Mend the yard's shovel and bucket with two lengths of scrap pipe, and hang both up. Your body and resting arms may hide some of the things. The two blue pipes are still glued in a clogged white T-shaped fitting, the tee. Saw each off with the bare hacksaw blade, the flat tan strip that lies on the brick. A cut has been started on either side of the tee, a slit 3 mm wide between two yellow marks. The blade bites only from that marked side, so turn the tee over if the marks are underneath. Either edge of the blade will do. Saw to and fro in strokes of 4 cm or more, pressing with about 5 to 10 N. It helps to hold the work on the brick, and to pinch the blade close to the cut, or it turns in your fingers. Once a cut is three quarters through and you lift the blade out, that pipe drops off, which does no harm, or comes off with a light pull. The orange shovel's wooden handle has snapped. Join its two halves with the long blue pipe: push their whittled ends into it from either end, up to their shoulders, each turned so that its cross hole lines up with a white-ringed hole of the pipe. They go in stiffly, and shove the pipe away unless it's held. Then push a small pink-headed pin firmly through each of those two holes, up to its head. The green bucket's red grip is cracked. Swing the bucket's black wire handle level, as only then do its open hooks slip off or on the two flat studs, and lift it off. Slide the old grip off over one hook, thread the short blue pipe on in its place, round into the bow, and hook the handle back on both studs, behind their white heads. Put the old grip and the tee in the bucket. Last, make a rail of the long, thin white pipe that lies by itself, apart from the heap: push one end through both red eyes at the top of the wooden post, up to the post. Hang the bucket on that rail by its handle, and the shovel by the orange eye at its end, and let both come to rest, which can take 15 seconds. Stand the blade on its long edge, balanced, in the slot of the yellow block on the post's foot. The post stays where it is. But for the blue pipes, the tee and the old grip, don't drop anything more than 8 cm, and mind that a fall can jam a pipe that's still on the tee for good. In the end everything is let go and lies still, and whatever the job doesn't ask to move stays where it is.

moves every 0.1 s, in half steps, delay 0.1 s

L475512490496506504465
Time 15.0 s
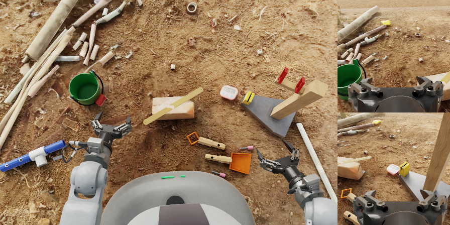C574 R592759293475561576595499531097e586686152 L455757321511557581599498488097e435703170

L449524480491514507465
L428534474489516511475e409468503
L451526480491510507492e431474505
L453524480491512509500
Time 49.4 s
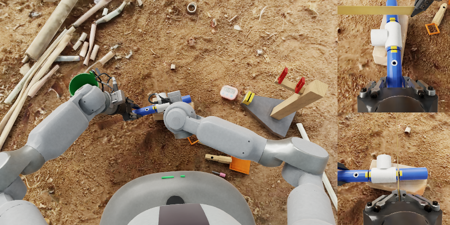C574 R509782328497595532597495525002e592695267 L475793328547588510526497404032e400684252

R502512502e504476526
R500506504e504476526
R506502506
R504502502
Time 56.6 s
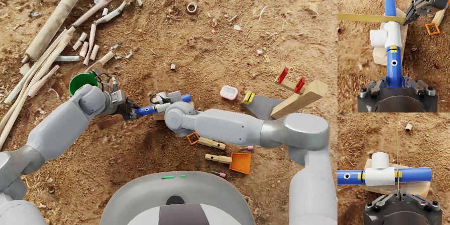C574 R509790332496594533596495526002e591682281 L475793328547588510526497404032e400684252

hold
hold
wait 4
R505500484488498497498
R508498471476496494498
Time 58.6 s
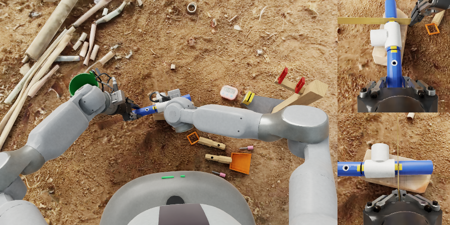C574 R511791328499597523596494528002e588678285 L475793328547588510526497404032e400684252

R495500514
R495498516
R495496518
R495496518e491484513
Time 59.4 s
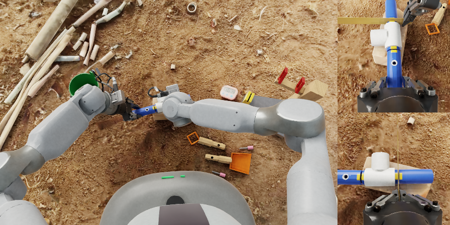C574 R510791331499597523596494528002e585675288 L475793328547588510526497404032e400684252

R498496504
R498496504
R498496502
R498496502
R498496504
R498496504
R498496502
R498496502
R498496504
R498496504
R503498484494500500498
R509500467486500497498
R511500461490500497498
R511502457
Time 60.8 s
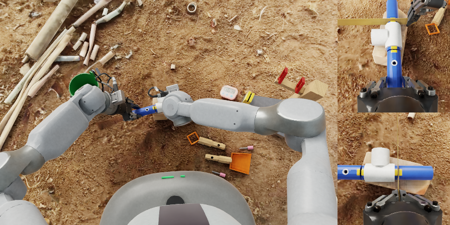C574 R511791327501598518596494528002e586675288 L475793328547588510526497404032e400684252

R514502453
R514504451
R506506480
R497506512
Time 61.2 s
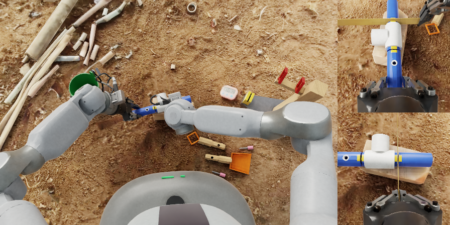C574 R513792321501598518596494528002e589675287 L475793328547588510526497404032e400684252

R495504516
R492500521
R492500525e485486515
R490500527e483484515
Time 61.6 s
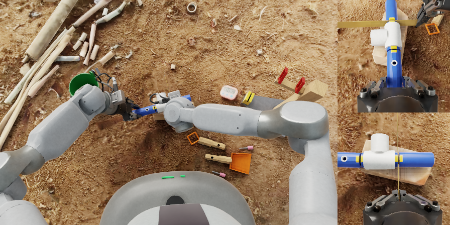C574 R512793323501599516596494528002e587675287 L474793329547588510526497404032e400684252

R492498521
R495498518 L502500496
R494498520 L502500496
R492498523 L502500498
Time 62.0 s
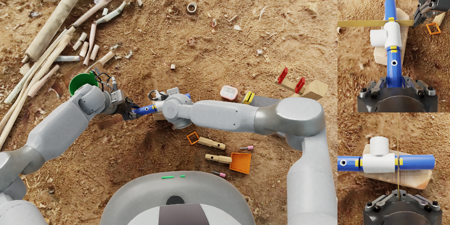C574 R512793326501599517596494529002e585674289 L474793329547588510527497404032e400684252

R492498523
R492498525 L502502496
R492496521e491484511 L504502496
R495494516e493484510 L504500496
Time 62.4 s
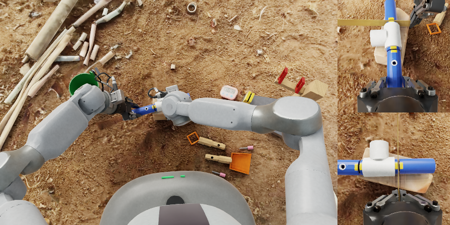C574 R511794328501599516596494528002e583673289 L474793329547588510527497404032e400684252

R497494514 L504500496
R497494508 L502502496
R497494508 L502502496
R497494508 L502500496
R497494508 L502500496
R497494508 L502502496
R497496508 L502502496
R498496506 L502502496
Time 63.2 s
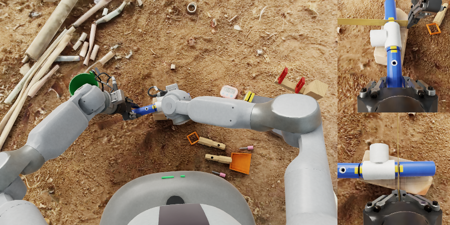C574 R511794329501599517596494528002e582672291 L474793329547588510527497404032e400684252

R498498504 L502502496
R498498504 L502502496
R498498504 L502502496
R498498504
R498498504
R498498502
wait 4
R503496486490500497498
R508494471478498494498
R511498467484498497498
R511504461 L498498504
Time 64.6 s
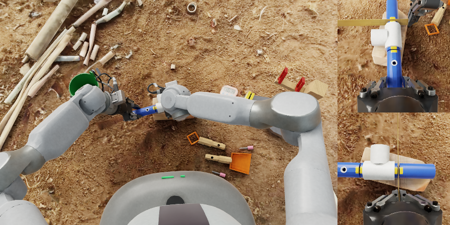C574 R512792327503600510596495529002e582671291 L475793328547588509526496403032e400684252

R514506451 L496498506
R514508445e516492499 L493498508
R506512470e498492506 L493498510
R498514496 L493498510
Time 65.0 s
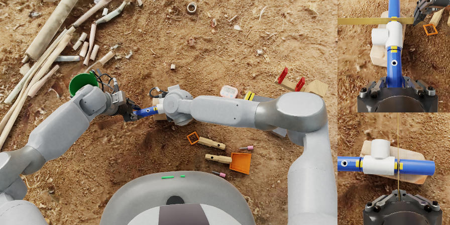C574 R513791322502599510596495529002e584670291 L476793327548587509525496403032e400684252

R493512512 L493498510
R493510513 L491500509
R493508512 L493500510
R496506504 L496500506
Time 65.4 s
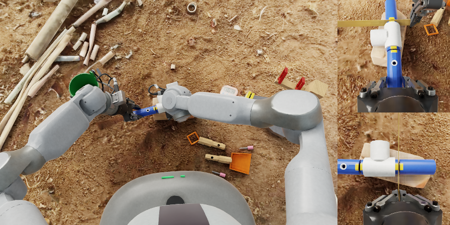C574 R512793326503600509595495529002e581669292 L475793328547588509526496403032e400684252

R496504504e485488509 L496500504
R496504506e483486511 L496498504
R493504510 L496498504
R495504510 L500500498
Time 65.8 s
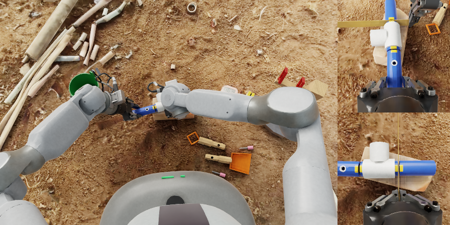C574 R511793328503600508595495529002e578667293 L474793329547588510527497404032e400684252

R497504512
R500504506 L502500498
L504500498
R502504498 L504498496
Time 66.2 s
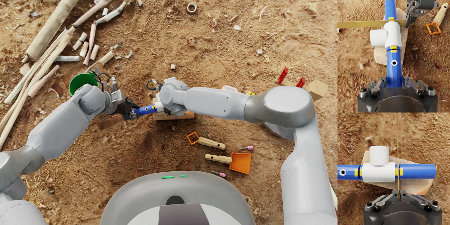C574 R510793329503600508595495530002e578667294 L474793329547588510527497404032e400684252

R502504498 L504498496
R502504498 L504500496
R502504498 L504500496
R502504498 L504500496
R502504498 L504500496
R502504498 L504500496
R502504498 L502500498
R502504498 L502500498
R500504498
R502504498 L502500498
R502504498 L502500498
R500482500506500500498 L502500498
R498462502510498503498 L502500498
R496442496508498503498
R495434490504498502498
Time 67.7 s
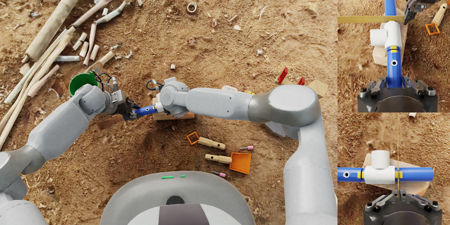C574 R510786331502599514595494529002e580665294 L475793328547588510526497403032e400684252

R470458474502498502498
R453488462502500500498
R442502451
R445512454500498500498
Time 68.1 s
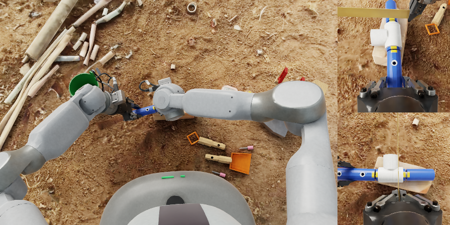C574 R501780326500599516595495529002e579664295 L475793328547588510526497403032e400684252

R459518465e475536488
R470520468e481538486
R478516476500500500498
R483512483
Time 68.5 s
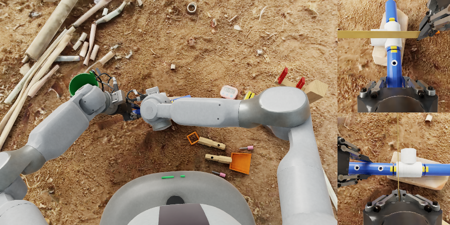C574 R493782322499598518595495530002e574668294 L475793328547588510526497403032e400684252

R495518484
R505522488
R511524491e505524486
R511524489e505526486
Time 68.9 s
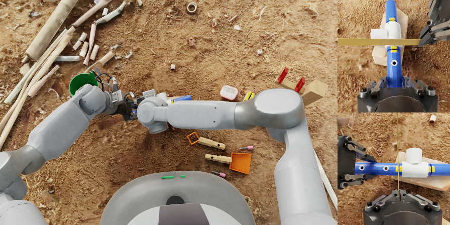C574 R492785320499598519595495530002e572671293 L475793328547588510526497403032e400684252

R509522487
R511518493
R509516491
R509512491
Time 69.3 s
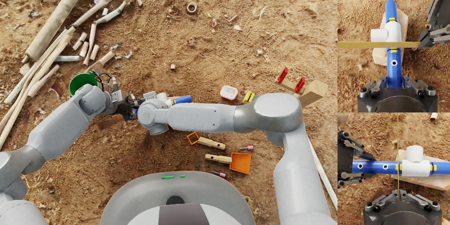C574 R492787320499598518595495530002e572673292 L475793328547588510526497404032e400684252

R509510491
R509510491
R509510491
R506506494
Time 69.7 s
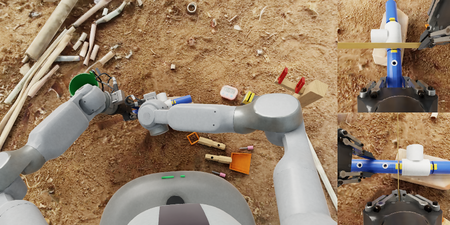C574 R492788319499598518595495530002e572673291 L475793328547588510526497404032e400684252

R504502498
R504502498
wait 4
R500506496498504500498
R501510492496510498498
R498510494498508498498
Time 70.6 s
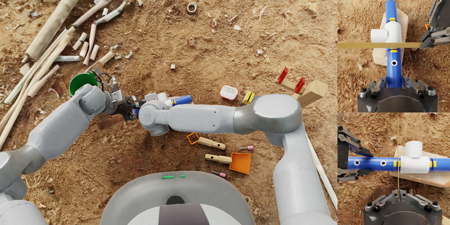C574 R494789318502599516596494527002e572674291 L475793328547588510526497404032e400684252

R494508496
R497508492e507518488
R497506490e507520487
R497504486
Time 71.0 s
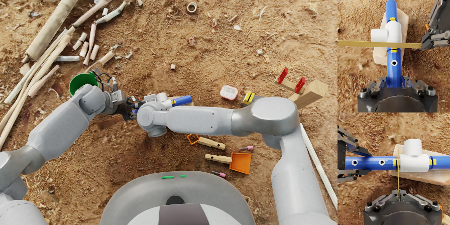C574 R493790318502599517596493526002e571677290 L475793328547588510526497404032e400684252

R497504486
R499504486
R501506486
R503508486
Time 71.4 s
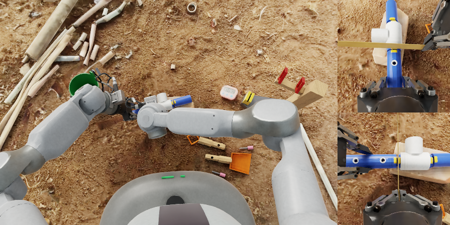C574 R493790316502599517596494526002e572678289 L475793328547588510526497404032e400684252

R503510488e509516489
R500504498e507512490
hold
R498496504
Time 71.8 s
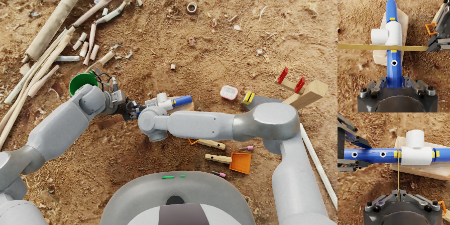C574 R494792314502599516596494526002e573680287 L475793328547588510526497404032e400684252

R498496504
R498496504
R498496504
R498496504
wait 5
R497504514496500500498
R494506526492500499498
R491502539
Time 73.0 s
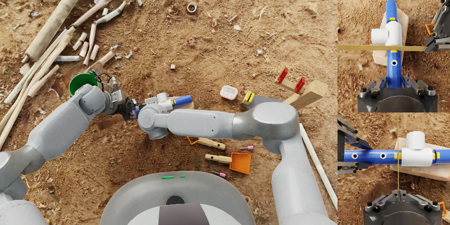C574 R493792317502599513596495527002e571679288 L475793328547588510526497404032e400684252

R491502539
R491500537
R489498537
R497502510
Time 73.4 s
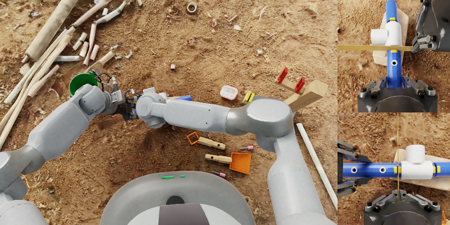C574 R491792324502599513596495526002e568679289 L475793328547588510526497404032e400684252

R506508480
R511510463
R511510457
R511508459
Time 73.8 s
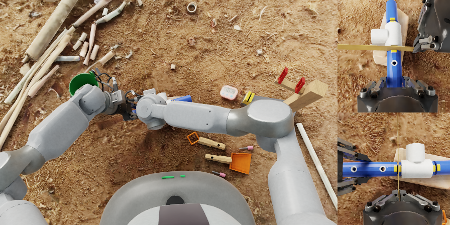C574 R493793320502599513597495526002e569679288 L475793328547588510526497404032e400684252

R511508459
R505508486
R497508516
R497506518
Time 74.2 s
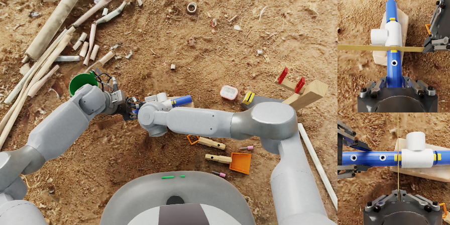C574 R493794317502599512596495526002e571680288 L475793328547588510526497404032e400684252

R496502522
R494500522
R494500526
R499502516
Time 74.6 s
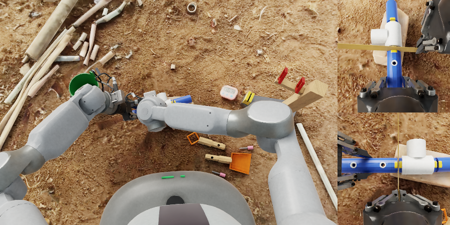C574 R492793321502599512596495526002e569679288 L475793328547588510526497404032e400684252

R499502512
R499502514
R496502520
R496502522
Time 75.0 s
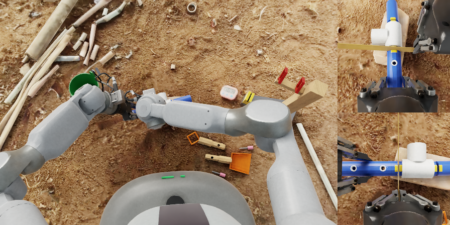C574 R491794322502599512596495527002e567679289 L474793329547588510526497404032e400684252

R498500520
R499502514
R501502512
R501502508
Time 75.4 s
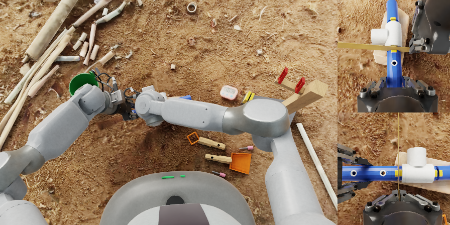C574 R491794324502599512596495527002e566679289 L474793329547588510526497404032e400684252

R501500508
R501500508
R501502508
R502502506
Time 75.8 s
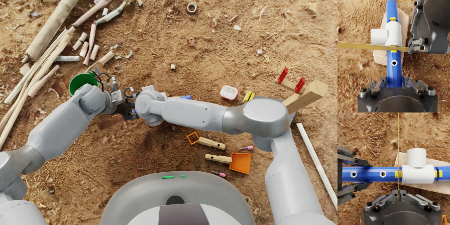C574 R491793324502599512596495526002e566679289 L474793329547588510526497404032e400684251

R502502504
R502502504
R502502504
R502502504
R502502504
R502502504
R502502504
R502502504
R502502504
R502502504506502500498 L500500500514500503490
R502504504510500501498 L500498502526498506490
R503506492508498503498 L500498500531498508490
R503508488508498503498 L500498502531498508490
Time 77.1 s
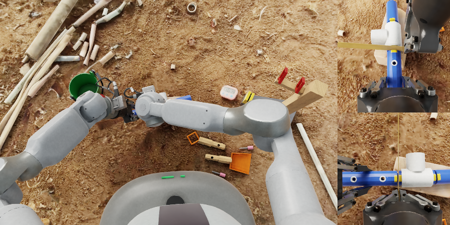C574 R491793326501598518597494525002e567679289 L475793329544587523527512404032e397684246

R503508490510498503498 L498498502531498508490
R501508488508498503498 L496498502529498508490
R501506488 L496498502518498505490
R501506490 L496500504506498502490
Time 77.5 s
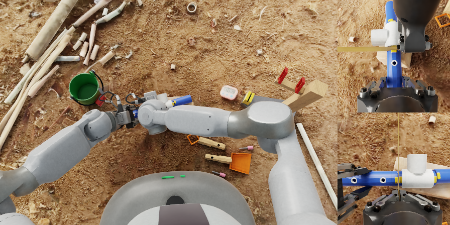C574 R491794326499597524596494526002e569680288 L475793329540583539527530409032e395685240

R499506492 L494500506
R499506492 L494500506
R501506492 L494500506
R501506492 L494500506
R499506492 L494500506
R499506492 L496500504
R501506492 L496500504
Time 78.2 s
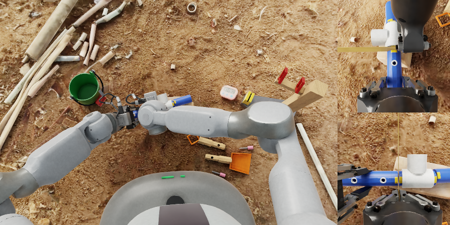C574 R491794326499597524596495526002e570680287 L475793329539583540527531409032e394685239

R501506492 L496500504
R501506492 L496500504
R501506492 L496500504
R501506492 L496500504
R501504492 L496500504
R501504492 L496500502
R501504492 L496500502
R501504492
R501504492
R500504494
R500504494
R498504494
R498504496
R500504496
R500504494
R500504494
R500504496
R500504496
R498504494
R505510482
R510514471496502500498
R513520457
R515514463
R517512467e524528476 L506500498
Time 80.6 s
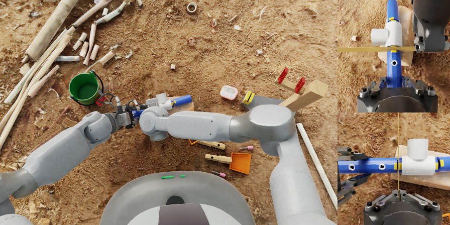C574 R493797318499598522597495525002e572683285 L474793329538583540527532409032e394685239

R517514465e524530472 L506500498
R506504494 L506500498
R498494526 L506500498
R496490532 L506500498
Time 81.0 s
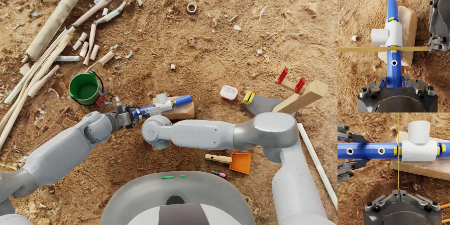C574 R494799314499598521596495526002e574686283 L474793330538583540527532409032e394685239

R495488538 L506500496
R495486538e496502500 L506500494
R495484542e494502500 L506500494
R496488528 L506500494
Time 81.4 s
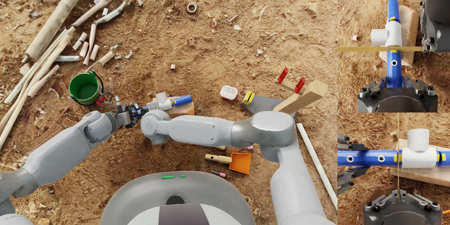C574 R493798318499598521596495526002e573686283 L474793330538583540527532409032e394685239

R498490524 L504500496
R498490524 L504500496
R496488528 L504500498
R494486530
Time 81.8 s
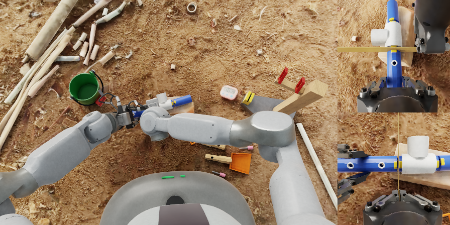C574 R493798320500598521597495526002e572686283 L474793329539583540527531409032e394685239

R494486528
R494488522
R497490516
R497492514
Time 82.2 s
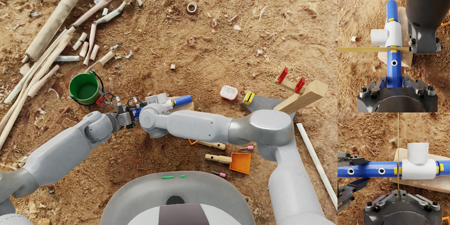C574 R492797322500598522597495525002e571685284 L475793329539583540527531409032e394685239

R497492514
R497490514
R497490514
R497492514
R497492512
R497492512
R497492512
R497492512
R497492512
R497492512
R497492510
R500496506
R500498504
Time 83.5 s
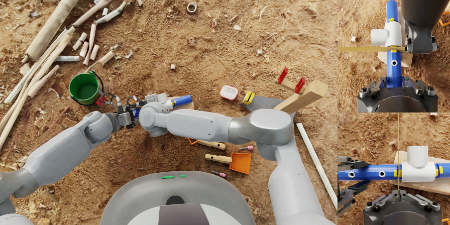C574 R492796324499598522597495525002e571685284 L475793329539583540527531409032e394685239

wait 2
R503506490496500500498
R506514476490502497498
R508516469492502497498
R509516467
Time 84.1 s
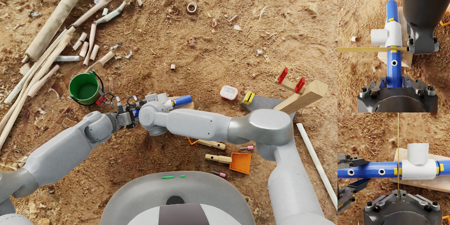C574 R492797321500598519597495524002e571686283 L475793329539583540527531409032e394685239

R513520459
R513520459
R507510485
R497494516
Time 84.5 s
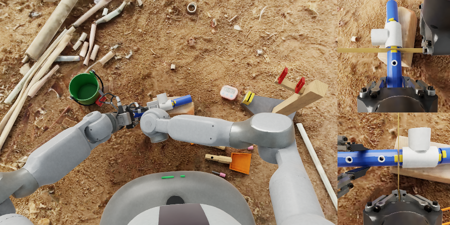C574 R494800316501598518597495525002e572687282 L475793329539583540527531409032e394685239

R494492520
R494492522
R495494518
R494492522
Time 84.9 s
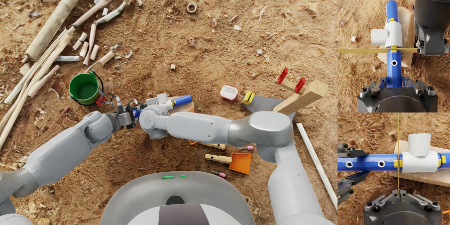C574 R493799320501598518597495525002e570686283 L475793329539583540527531409032e394685239

R495494514
R497496512
R495496512
R495494516
